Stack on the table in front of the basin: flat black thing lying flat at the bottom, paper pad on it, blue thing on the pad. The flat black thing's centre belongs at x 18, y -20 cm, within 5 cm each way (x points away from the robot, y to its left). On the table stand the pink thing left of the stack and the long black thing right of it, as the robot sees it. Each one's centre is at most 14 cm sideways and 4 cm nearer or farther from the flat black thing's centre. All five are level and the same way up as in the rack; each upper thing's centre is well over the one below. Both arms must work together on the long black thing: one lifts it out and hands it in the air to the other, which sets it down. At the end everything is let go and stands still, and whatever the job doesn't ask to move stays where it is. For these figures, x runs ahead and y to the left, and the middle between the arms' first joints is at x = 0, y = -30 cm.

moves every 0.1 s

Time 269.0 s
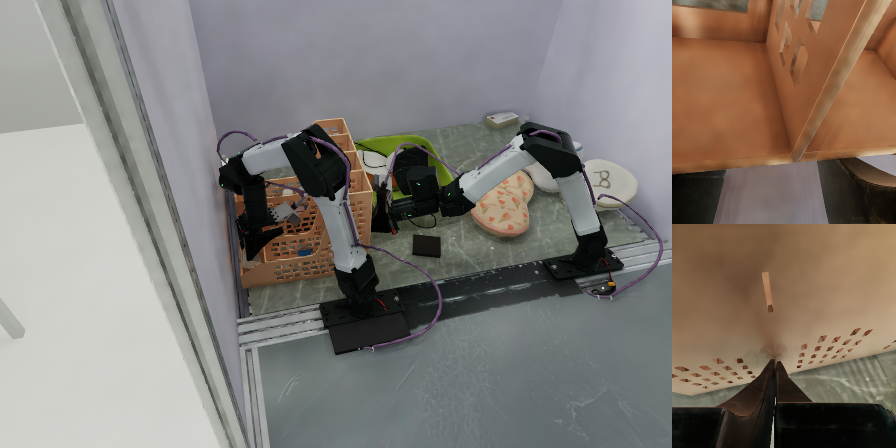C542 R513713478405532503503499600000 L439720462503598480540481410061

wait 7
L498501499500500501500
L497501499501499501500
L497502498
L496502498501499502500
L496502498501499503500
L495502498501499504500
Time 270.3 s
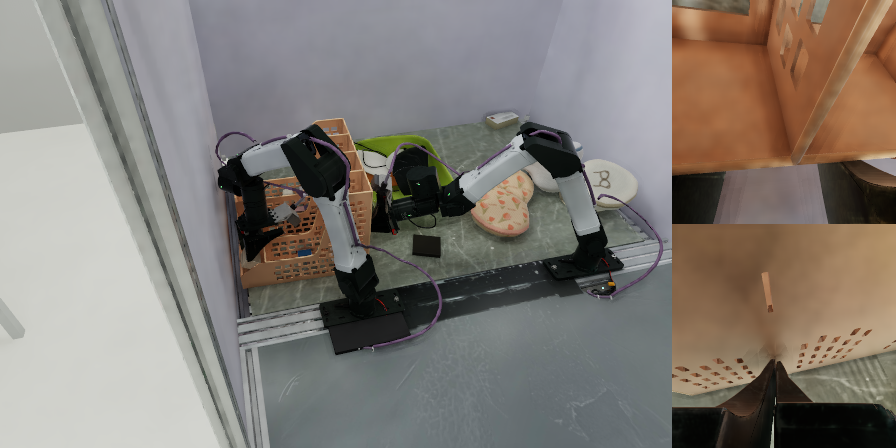C542 R513713478405532503503499600000 L439721462504598482540482410061

L495501498500499504500
L495501498500499504500
L496501498500499503500
L496501498500499503500
L496501497500499503500
L496501498500499503500
L496501497500499503500
L496501497500498503500
L496501497500498503500
L496501497500498503500
L496501497500498503500
L496501497500498503500
L496501497499498503500
L497501498500498502500
L498501498500498501500
L498501499
L499501499500499500500
L499501499
L498501499
L499501499
L499501499
L499501499
L499501499
L498501499
L498501499
L498501499
L499501499
L499501499
L499501499
L498501499
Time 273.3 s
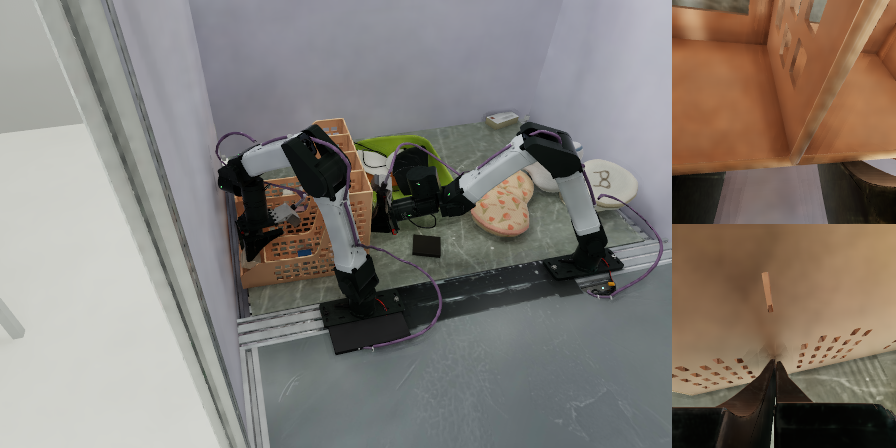C542 R513713478405532503503499600000 L439721462504598482540482410061

L498501499500499501477
L499501499500499501477
L499501499500499500483
L499501499500499500487
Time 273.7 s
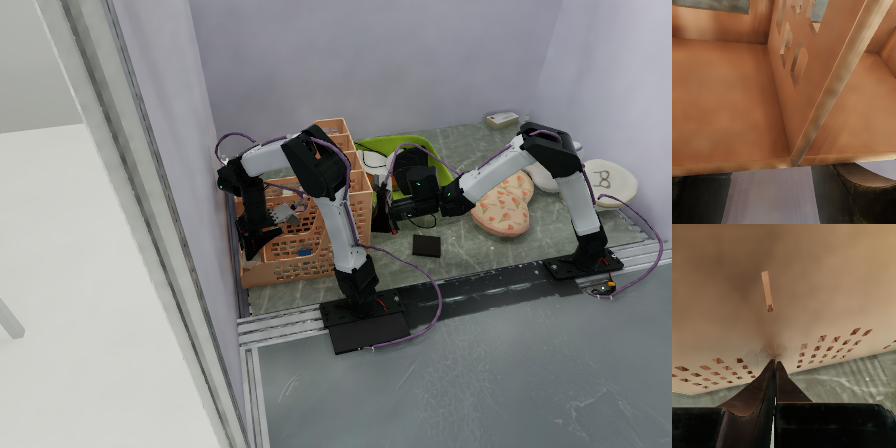C542 R513713478405532503503499600000 L439721462504598482540482410052

L499500499500499501487
L500500499500499500487
L500500499
L499500499
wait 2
L501499501
L502498503
L503495503
L503491503
L503485503
L504479504
L504471504
L504464505
L504458505
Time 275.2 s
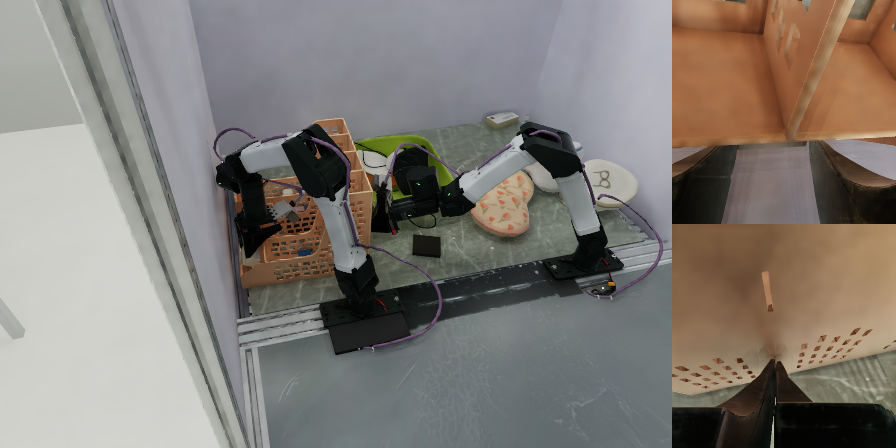C542 R513713478405532503503499600000 L439717462505598481540481411052

L500500500500500500490
L500500500
L500504500
L498495504
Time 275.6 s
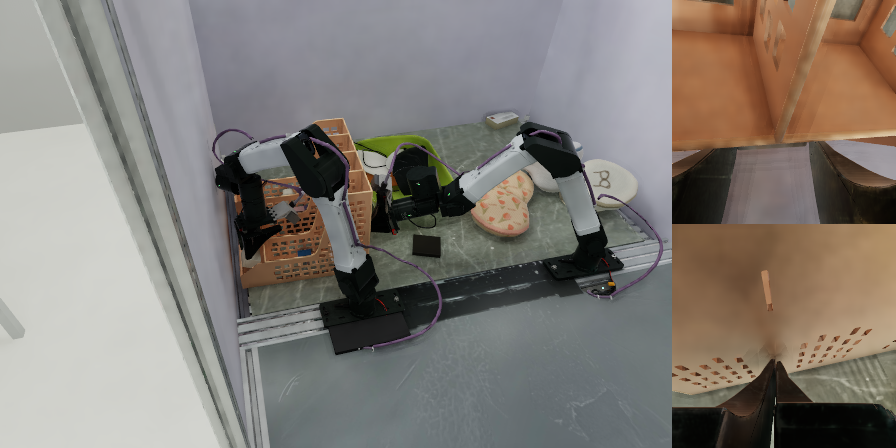C542 R513713478405532503503499600000 L439718460506598479541478411052

L498492506
L498492506
L498492506
L499492506
L499492506
L498492506
L498492506
L498492506
L498493505
L498494504
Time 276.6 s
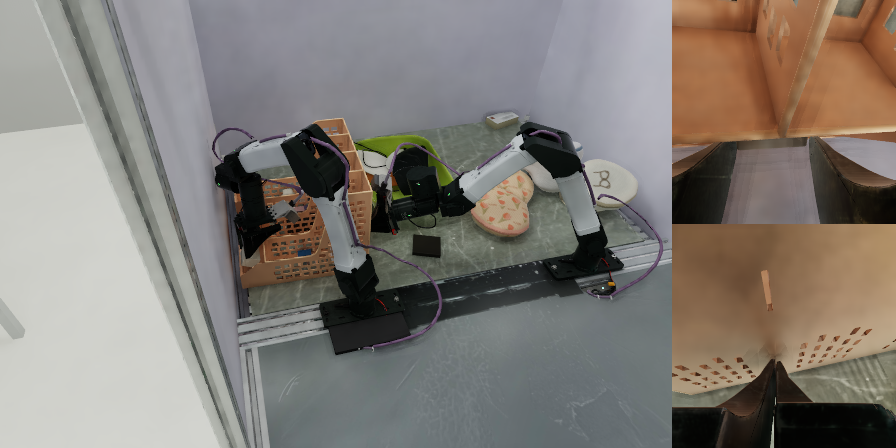C542 R513713478405532503503499600000 L439717461506598480541479411052

L499495502
L499496501
L499498500
hold
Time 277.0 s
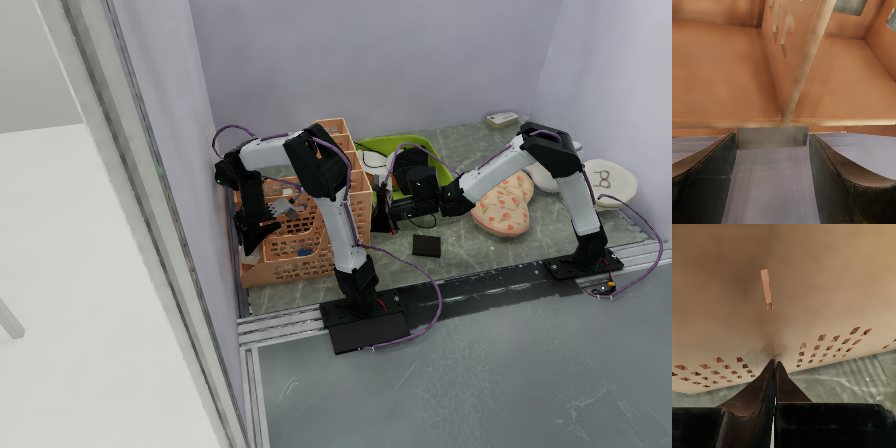C542 R513713478405532503503499600000 L438716462505598482541481411052

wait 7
R503499501 L501500501499501501490
R505498501 L502498503498501503490
R512494501 L502496502498501503490
R519490500 L502494502498501503490
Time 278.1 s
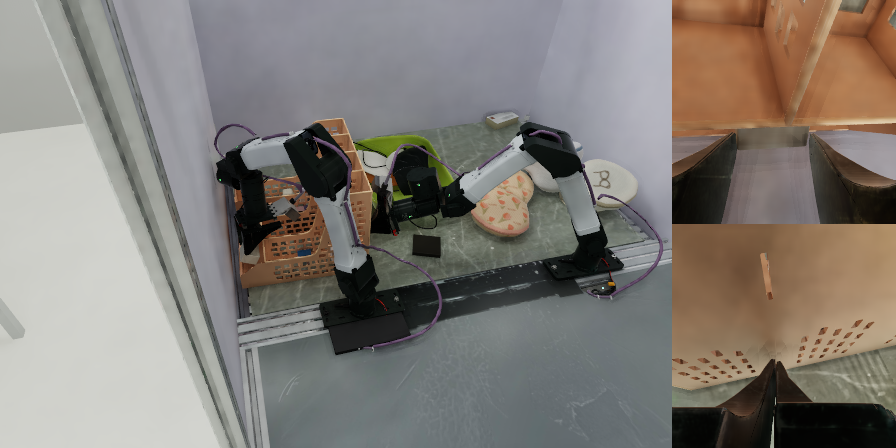C542 R514714478406534503503499600000 L438716462503598480540481410052

R528479500 L503488500499500503490
R532466500 L504481500
R538457505501504504500 L504471500500499502490
R544457512500507504500 L504463499
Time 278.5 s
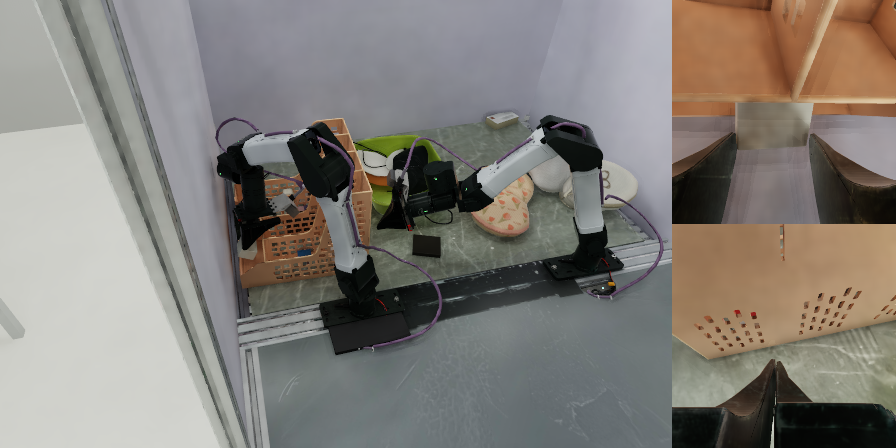C542 R524706477405532503503499600000 L437711464498598482541484410052

R553459521500513503514 L509460497498498499490
R560462528500517502511 L514461494497498497490
R565463533500521503529 L518468493496498495490
R568464535500523504519 L520474493497499494490
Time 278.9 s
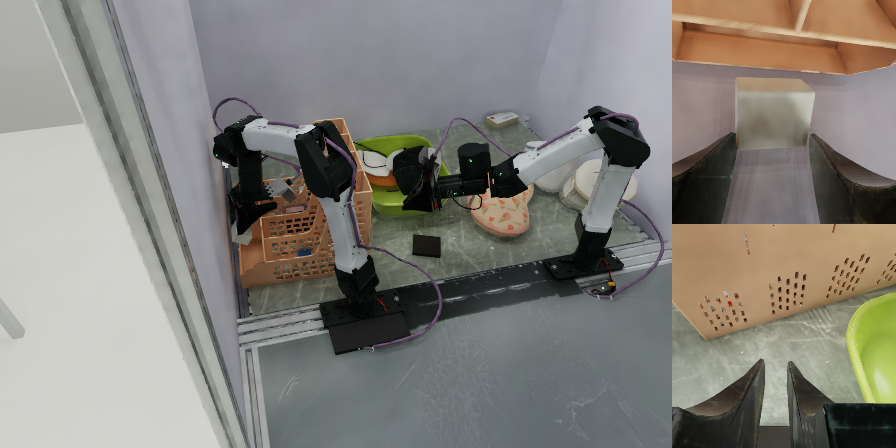C542 R541692483405526515516498599023 L435699465495598483542486410052

R571468536500524505533 L519482493497499494490
R572471536499525505521 L518487493497499494490
R573475536499525505534 L516492495497499495490
R574478536499526505521 L514496496498499495490
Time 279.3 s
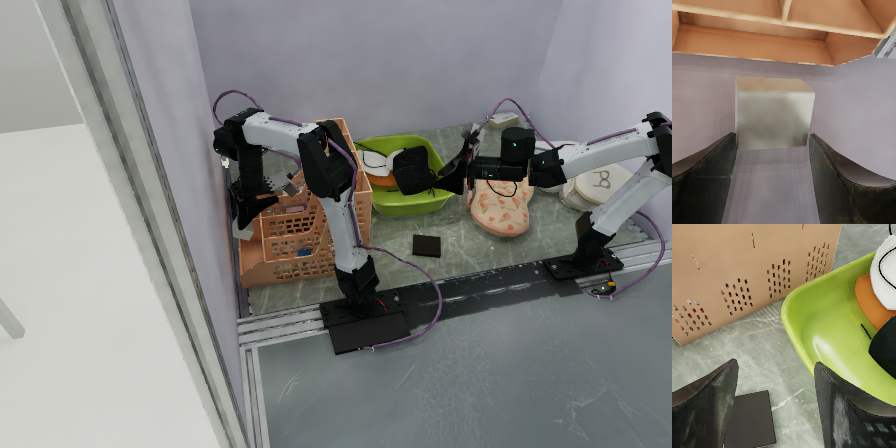C542 R562677492408515536537500593062 L437695464497598482543485411052

R575482535500526506534 L513498496498500495490
R576486534500527506520 L512499496498500496490
R577489531500527506516 L511499497499500496490
R577490530499527506500 L510499497499500496490
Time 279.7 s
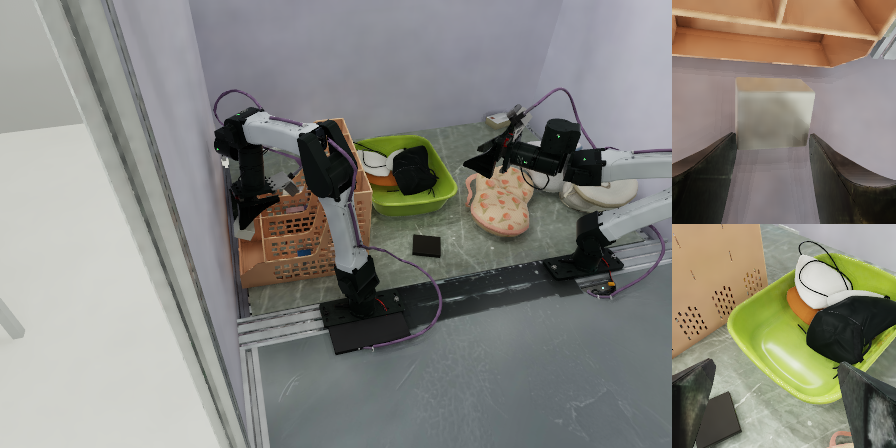C542 R585666501418501558558505582089 L438695464498598481543483411052

R578491528499528507500 L509499497499500497490
R579494526499528507500 L507499498
R575499521499528507500 L505499500
R572502518499527506500 L503500500
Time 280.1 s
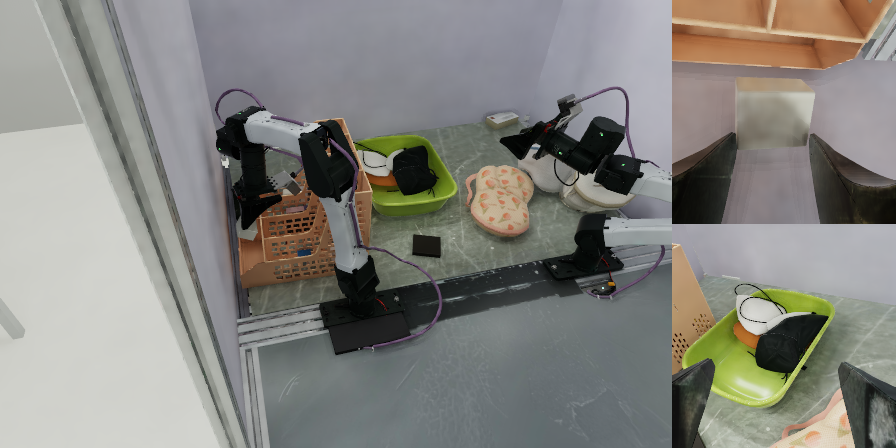C542 R610655508438485577576513564089 L439694463499598480542482411052

R562504514498524505500 L502502500
R555509513497522503500 L501502500
R543511510497519502500 L500502500
R535512507497515501500 L500502500
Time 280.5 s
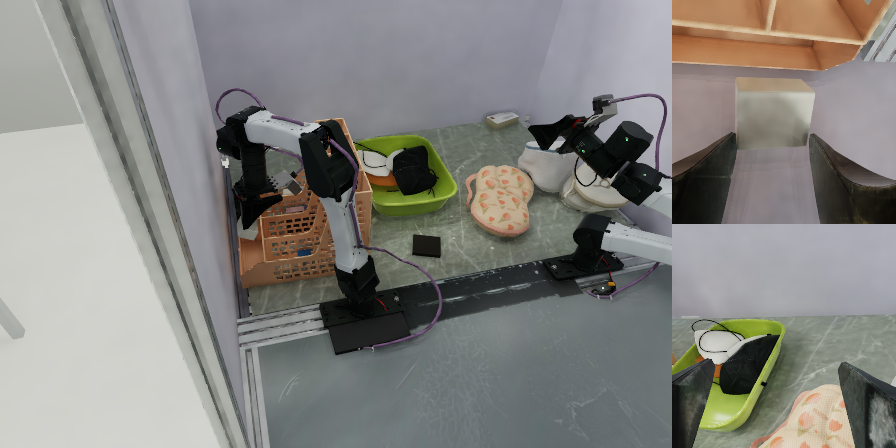C542 R627651510457477588586520547089 L440694463500598480542482411052

R523514506496511500500
R517514506495509499500
R508515505495506498500
R503515505495503497500
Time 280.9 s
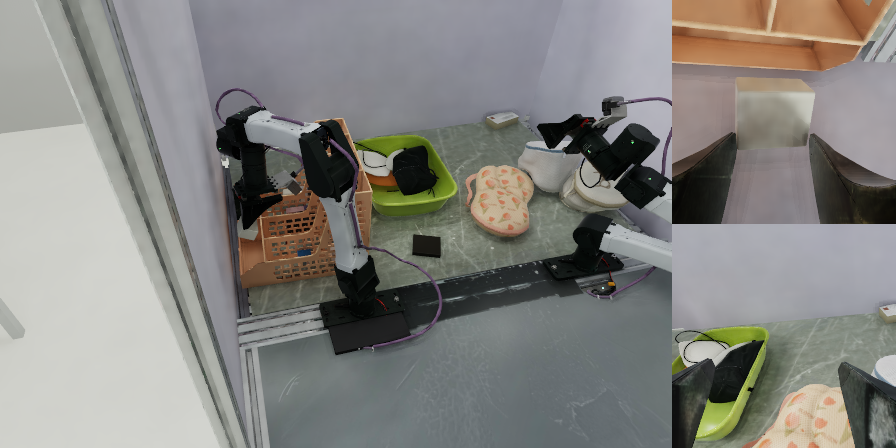C542 R632652511465476591589522540089 L440694463500598480542482411052

R501513504496502497500
R500513504496502497500
R499512503497501497500
R499512503497501497500
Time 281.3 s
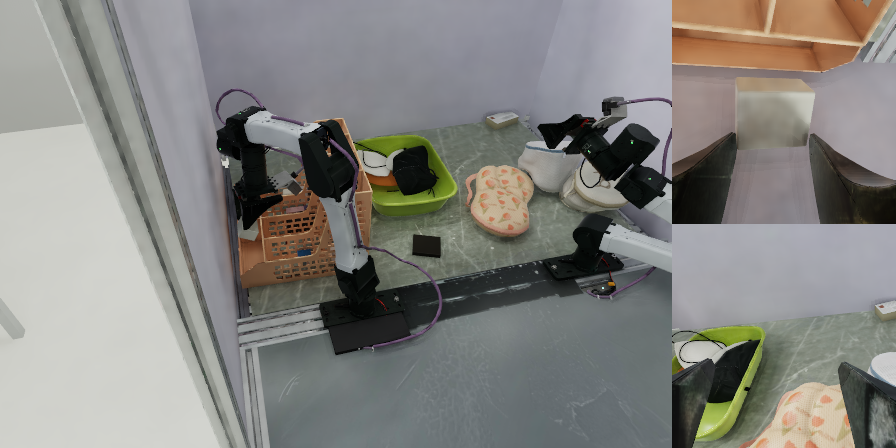C542 R633652511466477591590522539089 L440695463500598480542482411052

R499511503497501497500
R499508502498500498500
R499504501
R499502501
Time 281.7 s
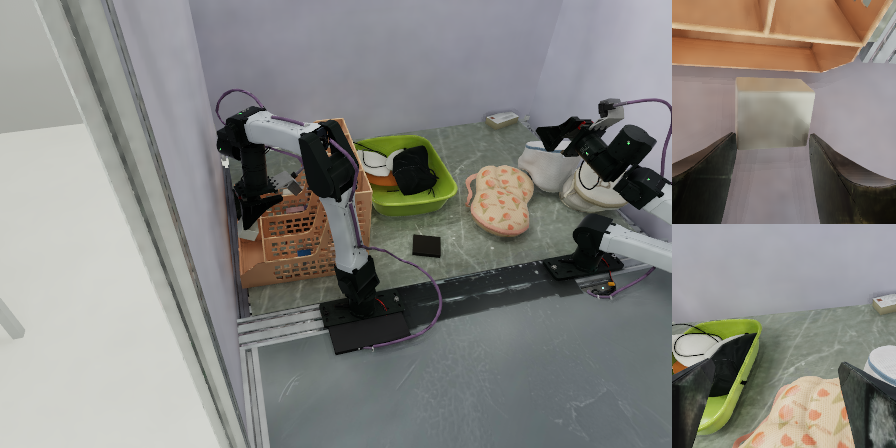C542 R633655511466480592590521538089 L440695463500598480542482411052

hold
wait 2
L502496502502497501490
L506492504504495501490
L515479509509488503490
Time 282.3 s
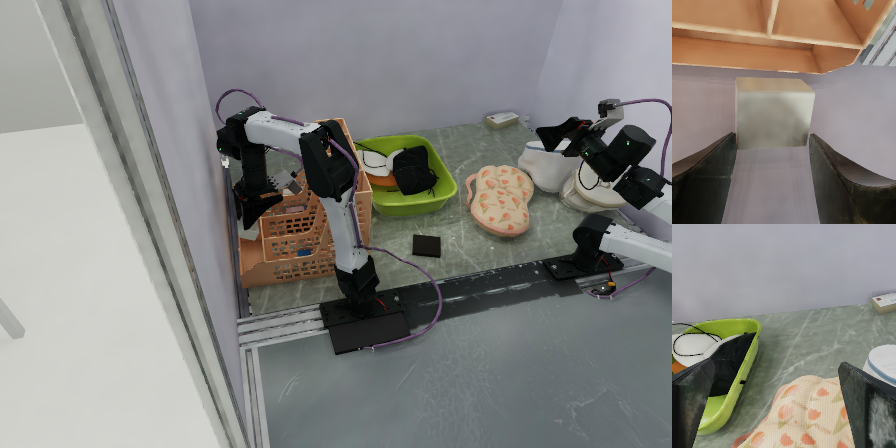C542 R633655512466480592590521538090 L440694463500598481545483412052

L523466513514482505490
L533453518519477507490
L539444521523474507490
L545442521525473506490
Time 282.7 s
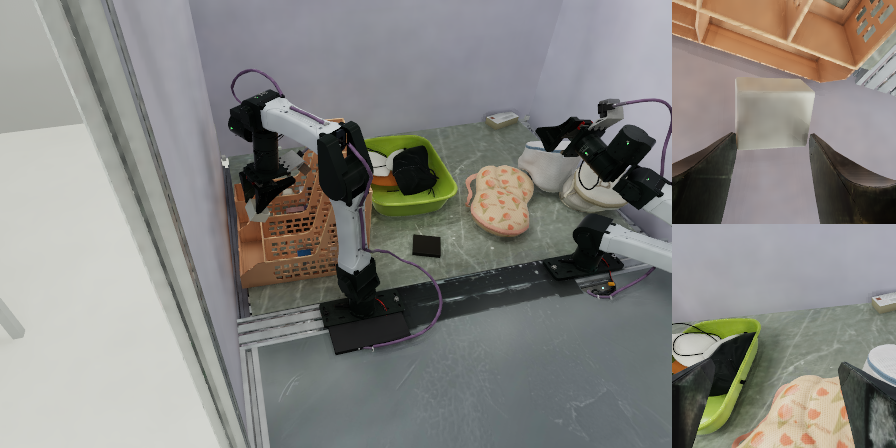C542 R633655512466480592590521538090 L448682469493600498561503420052

L548443520526472503490
L551445518528474500490
L552445518530475498490
L557444518532479495490
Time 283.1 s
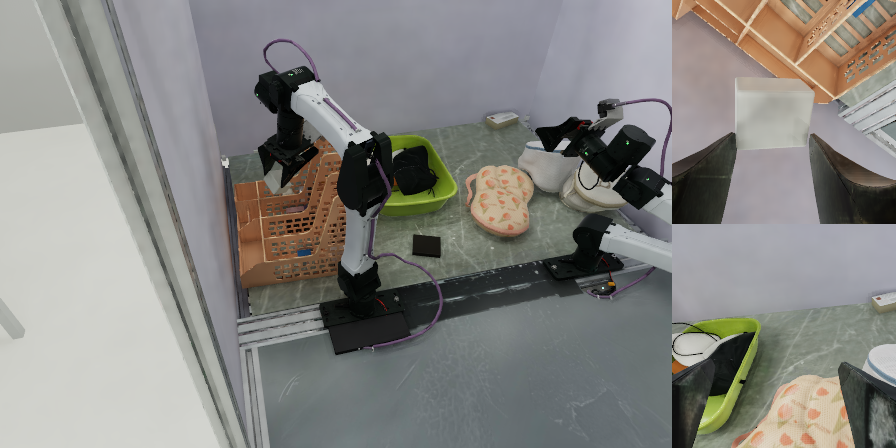C542 R633655512466480592590521538090 L463666475486597522575525439052

L561443520533483494490
L567448520530489491490
L571453519526493490490
L575466518519499487490
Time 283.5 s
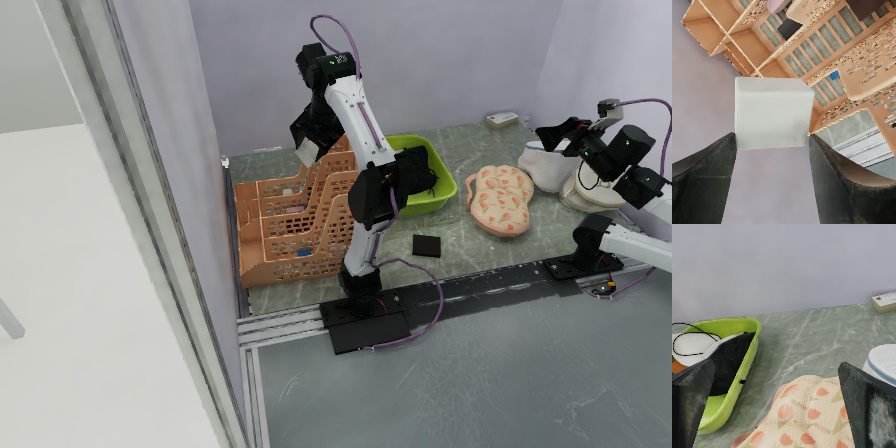C542 R633655512466480592590521538090 L484650480488587547580537452052

L578476516513503485490
L579493511504508484490
L578504508499511484490
L573520503492514486490
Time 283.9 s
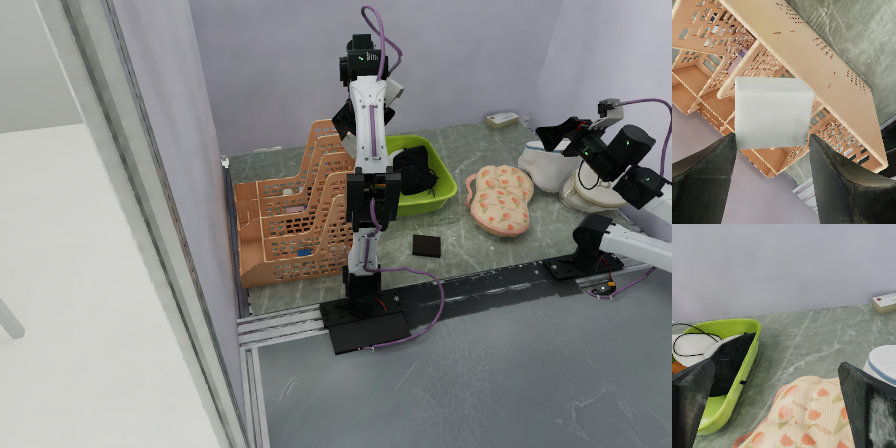C542 R633655512466480592590521538090 L509649483508586551576528441052

L570533501487517487490
L564544500484520489490
L562546503484522490490
L558548507485524491490
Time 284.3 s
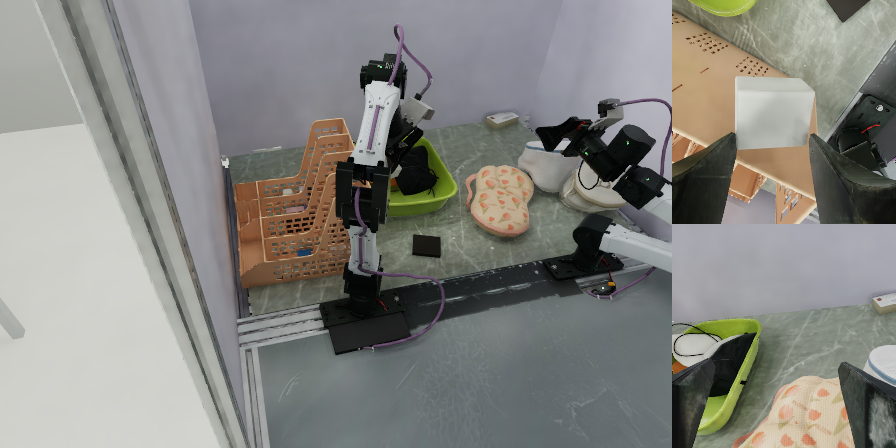C542 R633655512466480592590521538090 L528663478524593529562508422052

L557550509486526491490
L554553511487529491490
L552553511488532490490
L550556512489534489490
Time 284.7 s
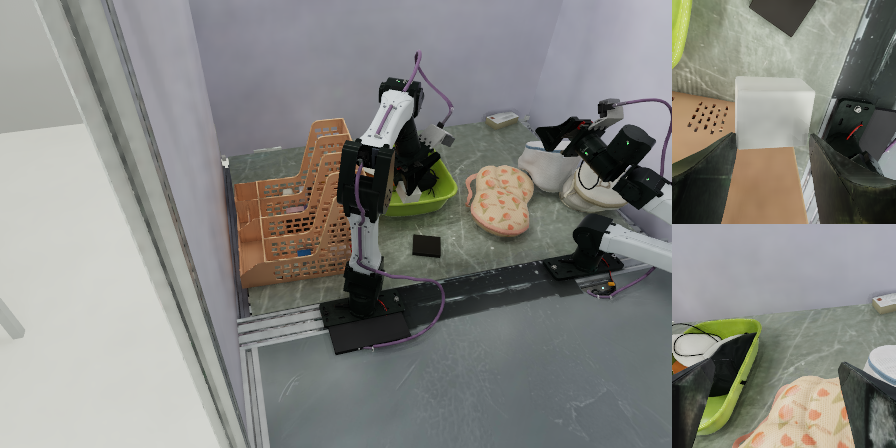C542 R633655512466480592590521538090 L541680478533595503541488410052

L549559511490535488490
L545561509492534488490
L542561507494532487490
L534556506497525487490
